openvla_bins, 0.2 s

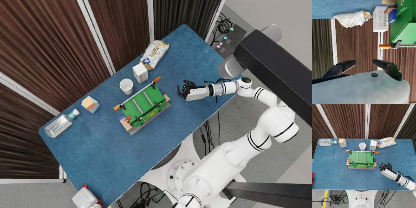R 129 -101 1080, -59 -62 51, -79 58 -21, 33, tips -9 73 130, -9 128 136, -15 88 81, -33 87 76, -52 92 73. L -325 461 1073, 0 34 94, -80 -57 20, 30, tips -7 72 138, -6 124 144, 6 89 89, 23 90 84, 42 97 82. Camera 1201, 0 -33 -94

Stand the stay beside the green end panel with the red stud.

128 128 128 128 128 128 81 128 128 128 128 128 128 128 128 128 128 128 128 128 128 128 128 130 131 128 128 128 75 128 128 128 128 128 128 128 128 128 128 128 128 128 128 128
